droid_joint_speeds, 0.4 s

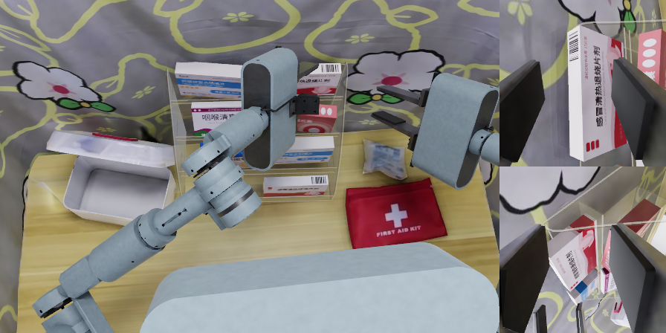R joints 141 -107 86 121 14 -89 -87, 509 -239 285, 69 49 -53, -68 16 -72, 40. L joints -147 -105 152 -104 7 77 42, 541 -105 325, 60 -55 -58, -67 6 -74, 46. Camera 159 31 1020, 33 -4 -94, -11 -99 0

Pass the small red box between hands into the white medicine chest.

[0.00, 0.00, 0.00, 0.00, 0.00, 0.00, 0.00, 0.55, 0.00, -0.02, 0.02, -0.05, 0.01, 0.07, 0.00, 0.43]
